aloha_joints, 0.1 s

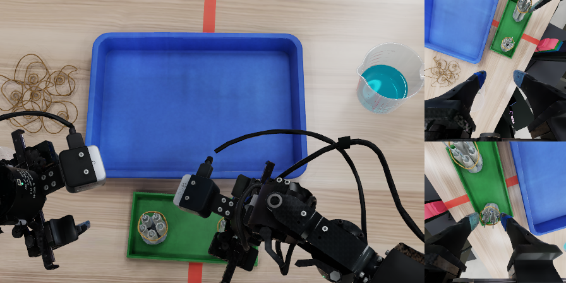R joints 27 34 -67 93 33 16 -58, 212 -52 63, 8 26 -96, 95 -30 0, 41. L joints -26 -69 55 115 -51 -23 49, 211 141 156, 15 -37 -92, -92 -38 0, 53. Camera 53 -39 900, 32 2 -95, 7 -100 0
[-0.446, -1.210, 0.962, 2.010, -0.896, -0.394, 0.861, 0.57, 0.467, 0.585, -1.172, 1.619, 0.573, 0.284, -1.016, 0.44]

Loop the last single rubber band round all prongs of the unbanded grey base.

[-0.446, -1.210, 0.962, 2.010, -0.896, -0.394, 0.861, 0.58, 0.466, 0.588, -1.172, 1.616, 0.572, 0.286, -1.010, 0.58]
